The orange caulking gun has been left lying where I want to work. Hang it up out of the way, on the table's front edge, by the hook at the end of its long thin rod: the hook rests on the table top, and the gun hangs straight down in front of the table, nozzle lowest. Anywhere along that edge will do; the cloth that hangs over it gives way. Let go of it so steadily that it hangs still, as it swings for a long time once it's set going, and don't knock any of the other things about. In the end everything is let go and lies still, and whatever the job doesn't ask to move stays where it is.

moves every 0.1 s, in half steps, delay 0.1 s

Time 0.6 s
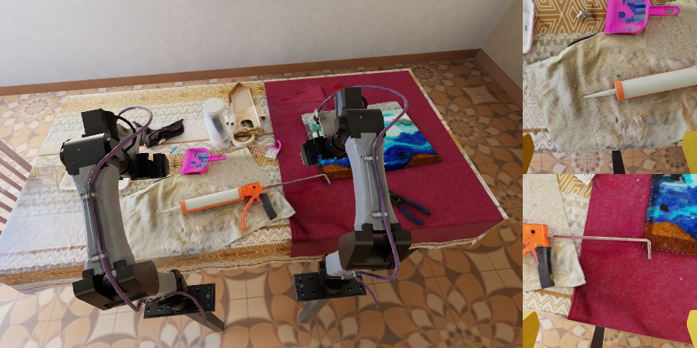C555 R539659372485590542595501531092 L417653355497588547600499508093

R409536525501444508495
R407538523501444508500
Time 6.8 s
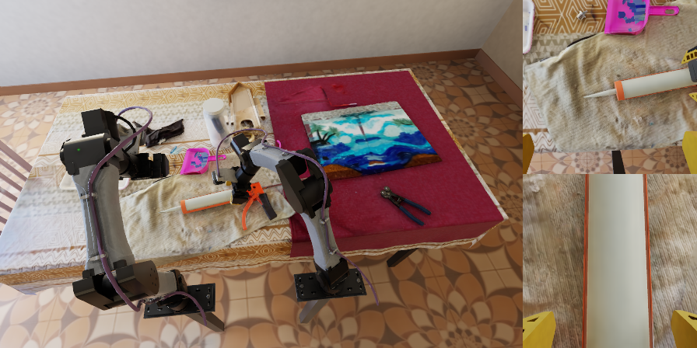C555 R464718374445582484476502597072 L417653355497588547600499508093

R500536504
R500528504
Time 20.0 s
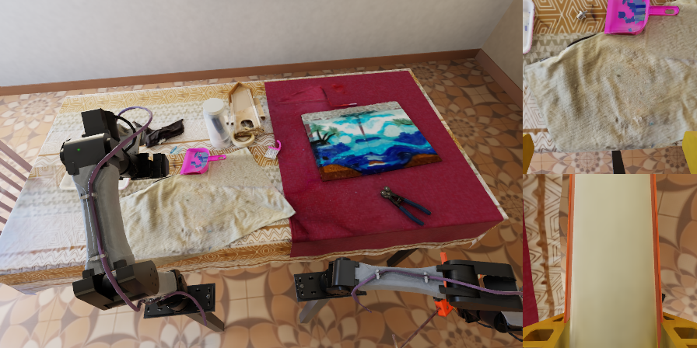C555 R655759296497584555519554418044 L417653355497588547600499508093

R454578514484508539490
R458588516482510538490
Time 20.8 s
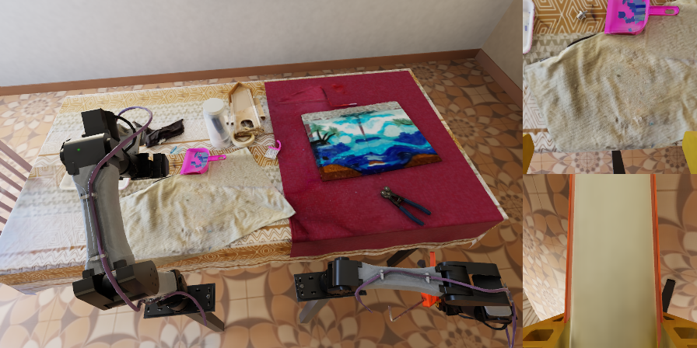C555 R653782302487587548500549413044 L417653355497588547600499508093

R424568519480510540490
R422576520478510542490
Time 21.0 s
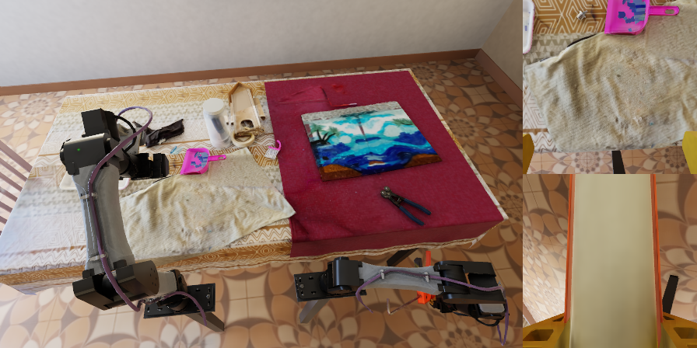C555 R652786304485587547496547412044 L417653355497588547600499508093

R424562515480508538490
R414560518480508540490
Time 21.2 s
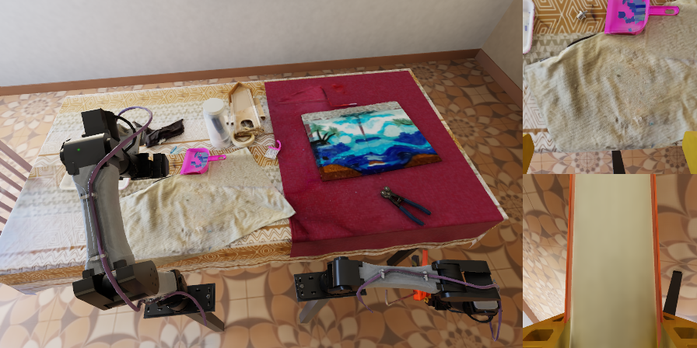C555 R650792307482587546491545411044 L417653355497588547600499508093

R404558519480508542490
R399562522478510544490
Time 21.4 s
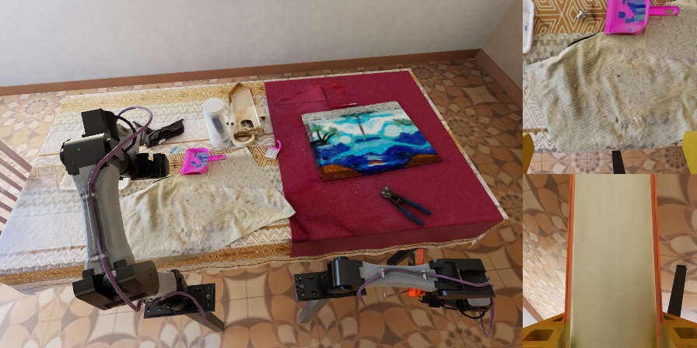C555 R647796309479587544487542410044 L417653355497588547600499508093

R404552515480506540490
R392548517480506544490
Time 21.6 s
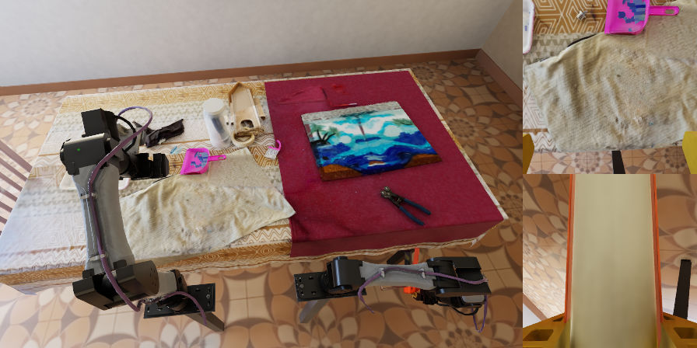C555 R644800312476587543482540410044 L417653355497588547600499508093

R386542517479506546490
R379542520479508548490
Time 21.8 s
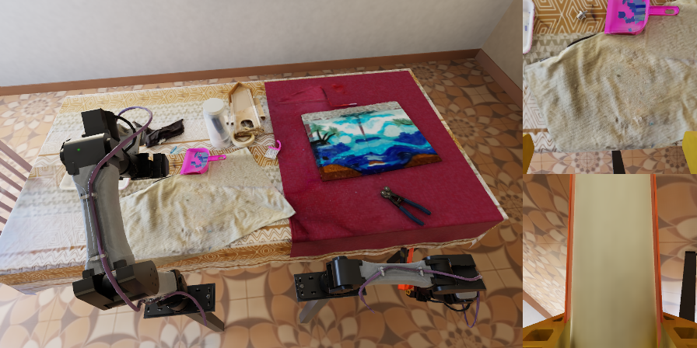C555 R641804315473586543478537410044 L417653355497588547600499508093

R386534513481504546490
R372530513481504548490
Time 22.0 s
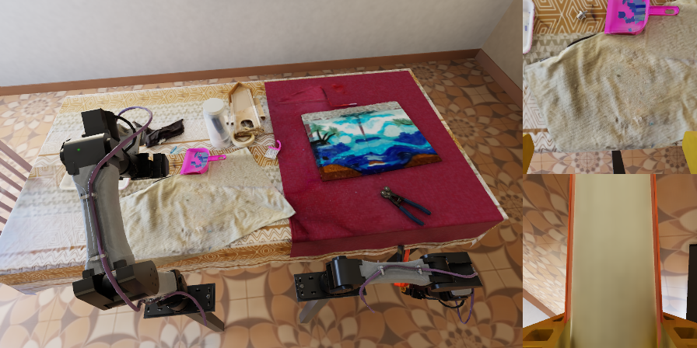C555 R637807318470586542474535410044 L417653355497588547600499508093

R364526515483504553490
R353522520483506555490
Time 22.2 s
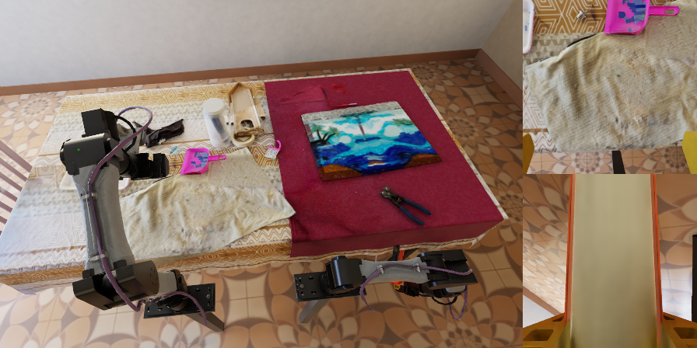C555 R633810320466585541471532410044 L417653355497588547600499508093

R362516512485502551490
R350514513486504555490
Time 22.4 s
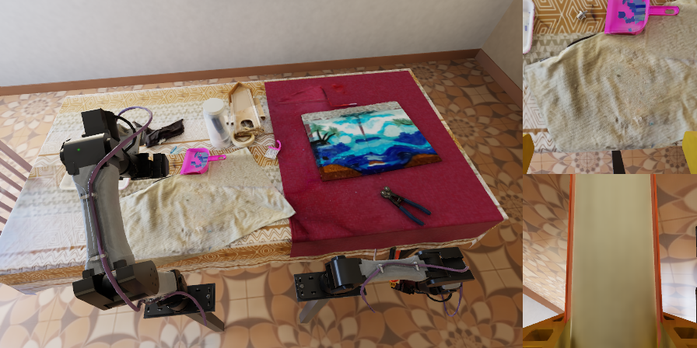C555 R630812323463584540468529410044 L417653355497588547600499508093

R342512512486504557490
R332510515486504561490
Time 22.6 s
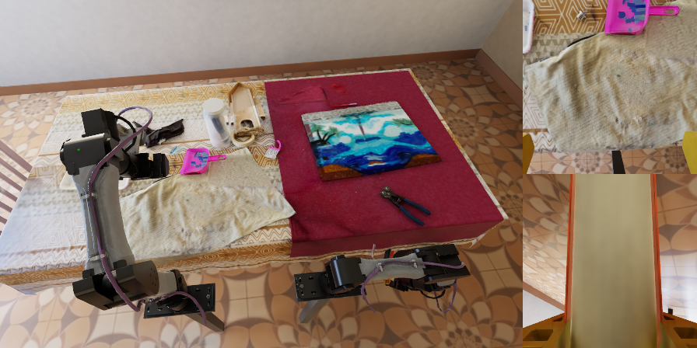C555 R625813326460582540465527410044 L417653355497588547600499508093

R349502505486502555490
R370496495487500549490
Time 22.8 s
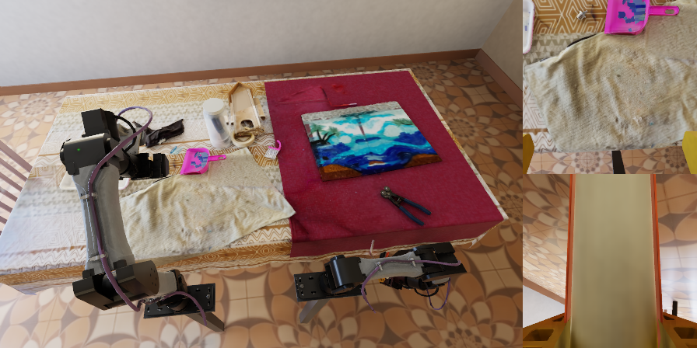C555 R620815328456580540463524410044 L417653355497588547600499508093

R366490493487502551490
R353490499486502555490
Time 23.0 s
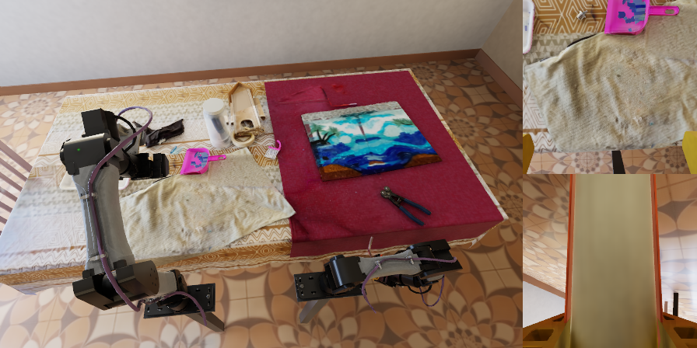C555 R616816330453578540461523411044 L417653355497588547600499508093

R343492500486502557490
R350490495484500555490
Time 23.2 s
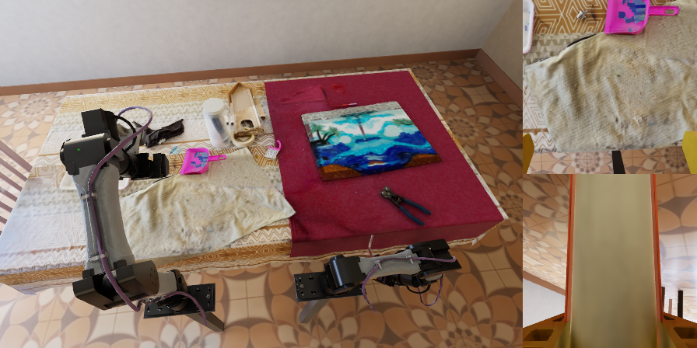C555 R614817332452577542459522411044 L417653355497588547600499508093

R346488491484500557490
R355484488484500555490
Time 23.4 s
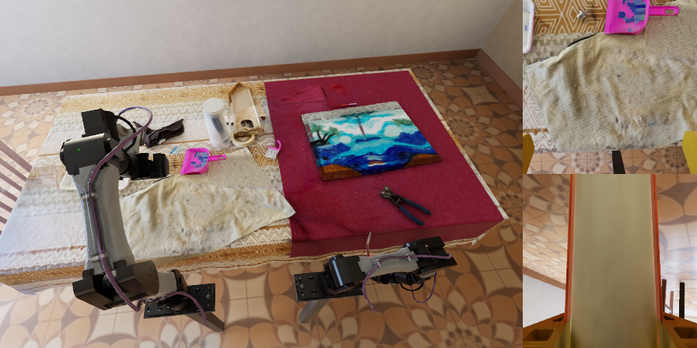C555 R608818334448574541458520411044 L417653355497588547600499508093

R360482488485500553490
R365480485485500551490
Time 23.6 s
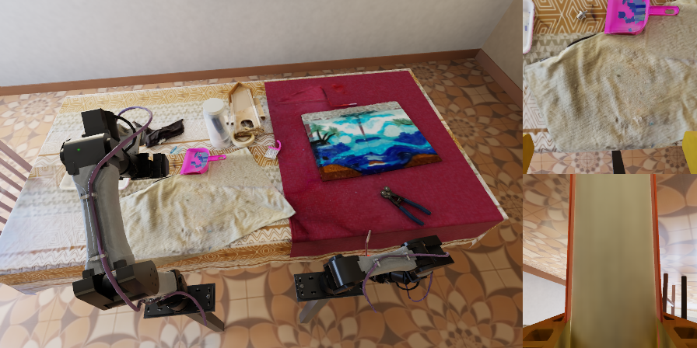C555 R605819335445573542456518412044 L417653355497588547600499508093

R367476483485500551490
R373476479483500551490
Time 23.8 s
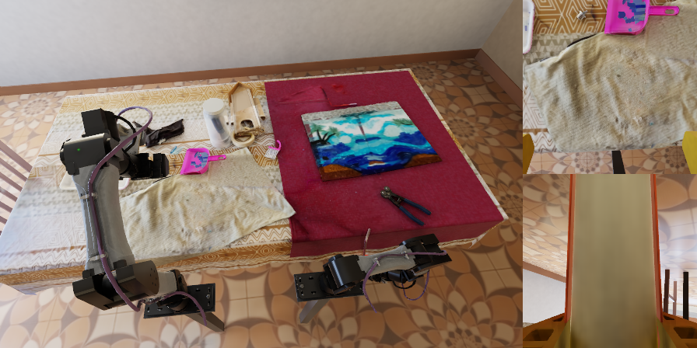C555 R602819337444571542455517412044 L417653355497588547600499508093

R378474476483498549490
R382474474483498547490
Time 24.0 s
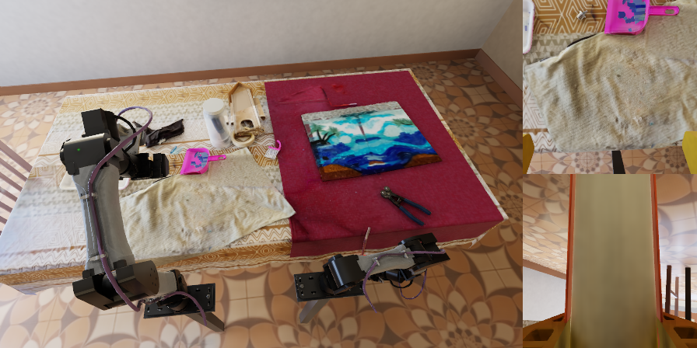C555 R600819338442570543454516413044 L417653355497588547600499508093

R382474472483498547490
R382474472483498547490
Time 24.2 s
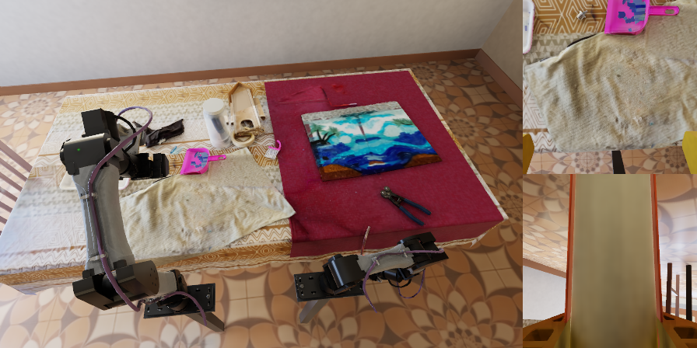C555 R598819338442569543454515413044 L417653355497588547600499508093

R380474470483498549490
R385472468481496546490
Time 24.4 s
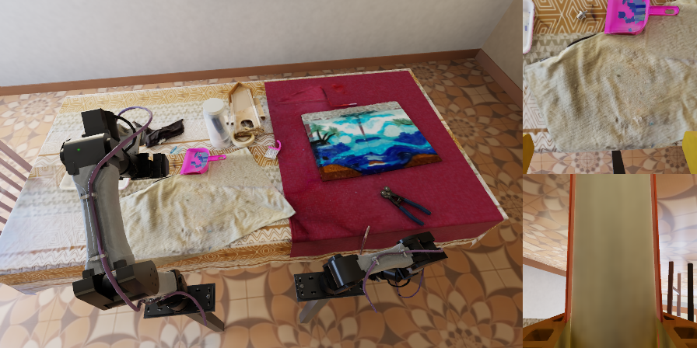C555 R597820339441568544453515413044 L417653355497588547600499508093

R389470467482496544490
R395470465482496542490
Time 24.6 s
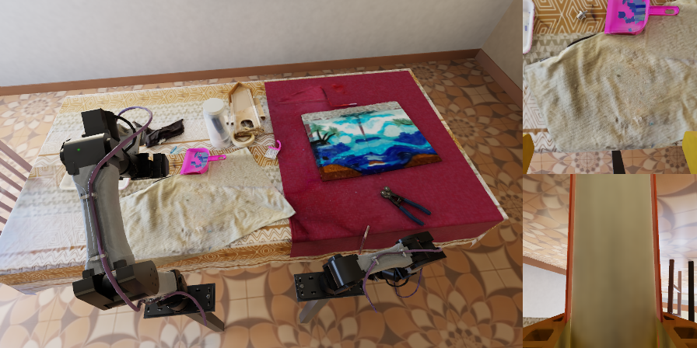C555 R596820339440567544453514413044 L417653355497588547600499508093

R401470464484496543490
R405468464484496541490
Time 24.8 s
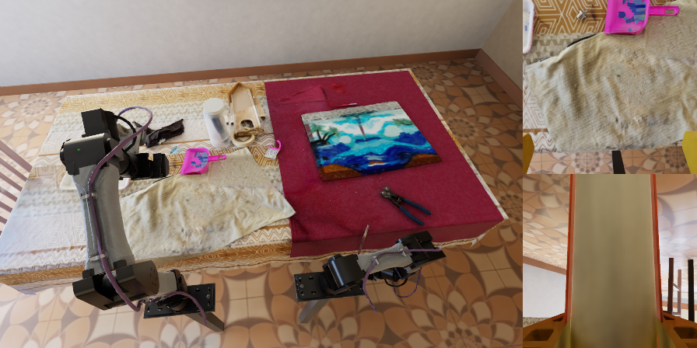C555 R595820339440567543452514413044 L417653355497588547600499508093

R405468464484496541490
R409468467484496541490
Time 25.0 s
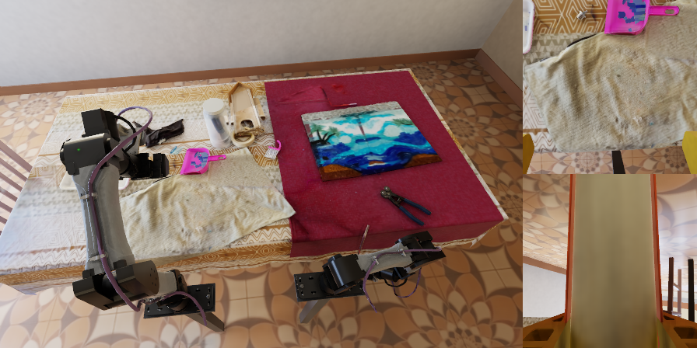C555 R594820339439567543452513413044 L417653355497588547600499508093

R423470470484496537490
R440470476487496531490
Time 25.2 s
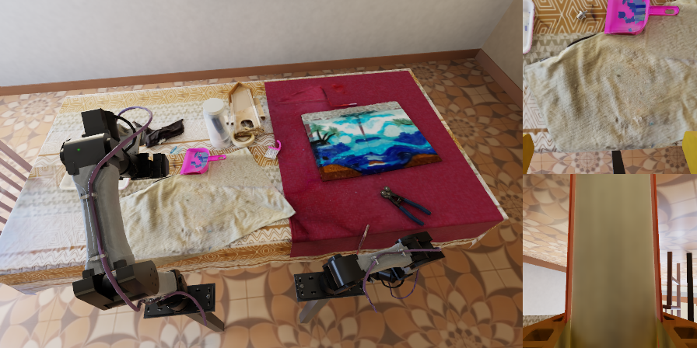C555 R590820338436564542452510413044 L417653355497588547600499508093

R458470482489496525490
R475472487492496519490
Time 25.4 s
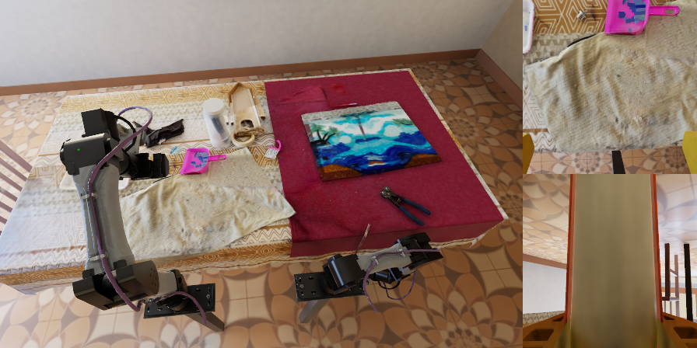C555 R586819337433562541452506413044 L417653355497588547600499508093

R481476490492496515490
R483480490493498513490
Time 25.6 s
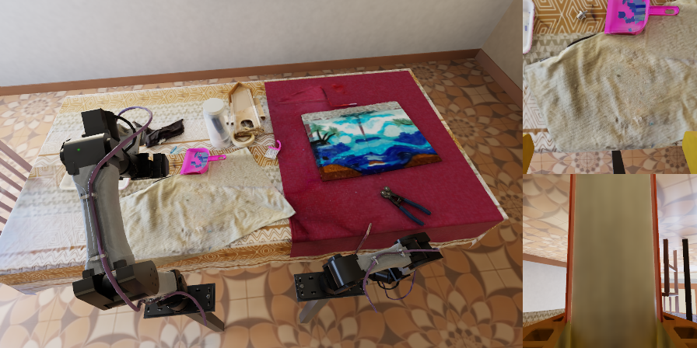C555 R585818336431561540452504412044 L417653355497588547600499508093

R489484493495498510490
R494488495497498506490
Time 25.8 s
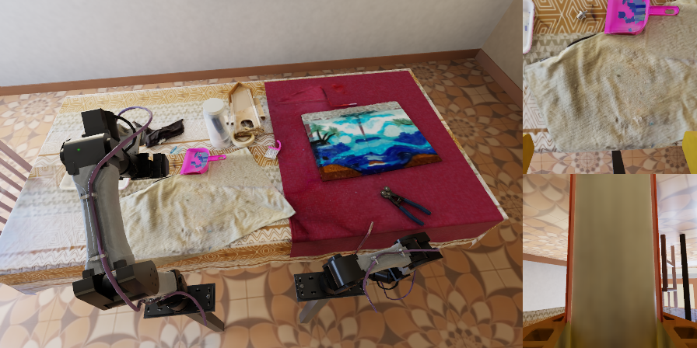C555 R584817336429559539452501412044 L417653355497588547600499508093

R500492498
R500494500
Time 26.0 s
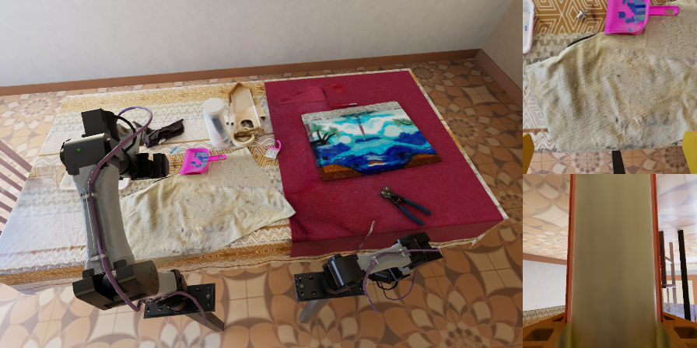C555 R583816335428558538453499412044 L417653355497588547600499508093

R504496500
R504498500
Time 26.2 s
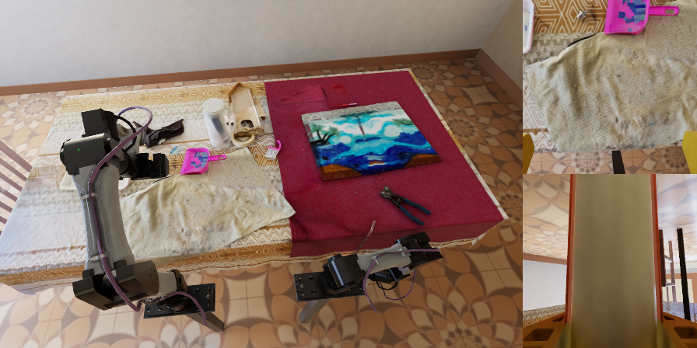C555 R583816335428558538453499412044 L417653355497588547600499508093

R506498503
R504498502
R504498502
R504498502
R504498500
R504498500
R504498500
R504502502
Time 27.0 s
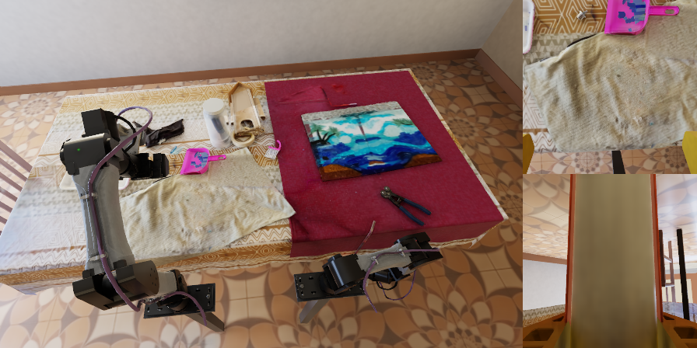C555 R583816335428558538453499412044 L417653355497588547600499508093

R504504504
R504512504
R502520504
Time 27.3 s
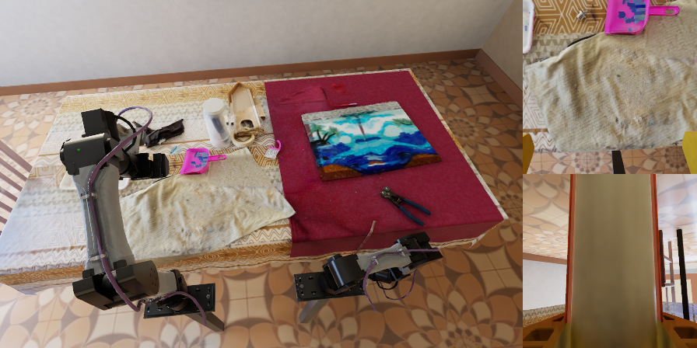C555 R583816335428558538453499412044 L417653355497588547600499508093

R496528502
R484532496
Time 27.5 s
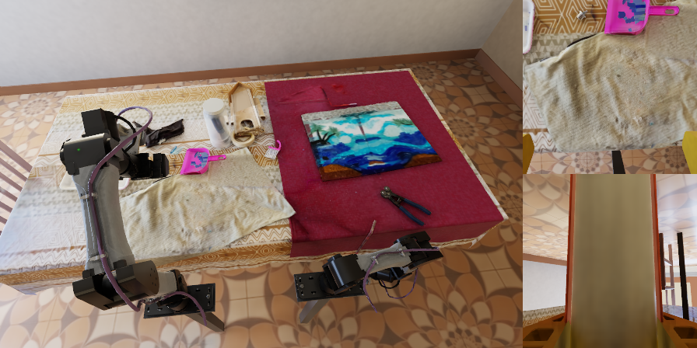C555 R586817336429560538454501411044 L417653355497588547600499508093

R469530491497502508490
R461528488497502512490
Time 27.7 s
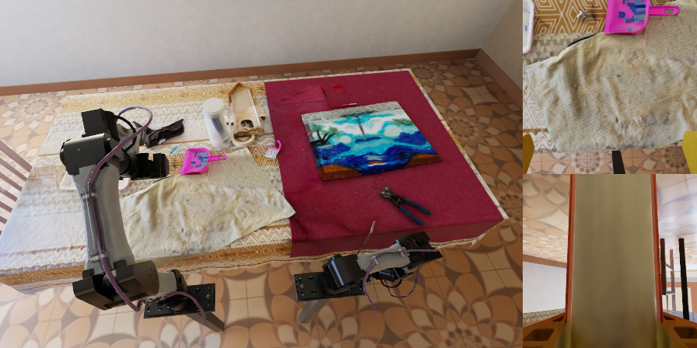C555 R588818337430561538454503411044 L417653355497588547600499508093

R465528488497502512490
R473526491497502508490
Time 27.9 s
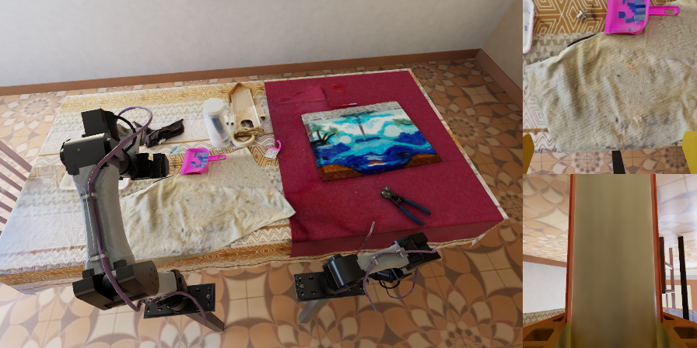C555 R586820336429560538454501411044 L417653355497588547600499508093

R477524494497502506490
R477522494497502506490
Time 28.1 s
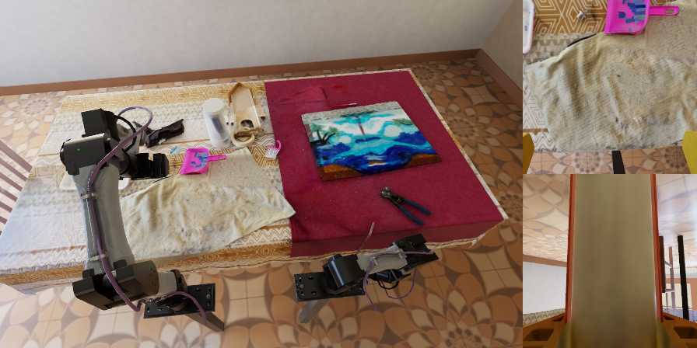C555 R586821336429559538454501411044 L417653355497588547600499508093

R477522494
R475520493497502506490
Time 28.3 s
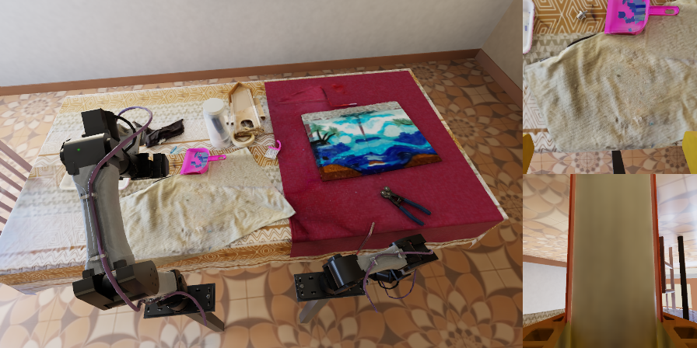C555 R587821337429560538454501411044 L417653355497588547600499508093

R473516491497502506490
R473516493497502506490
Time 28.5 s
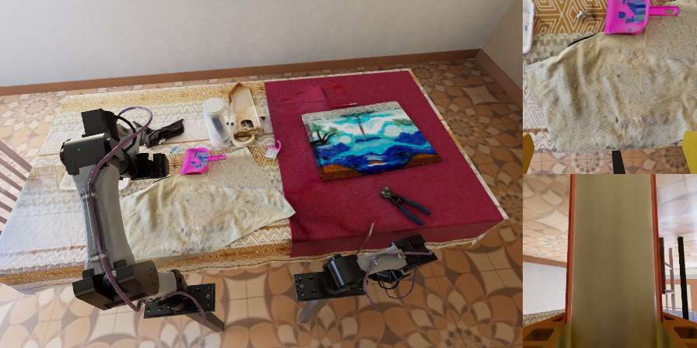C555 R587822337429560538454502411044 L417653355497588547600499508093

R473516493497502506490
R473516491497502506490
R477514494497502506490
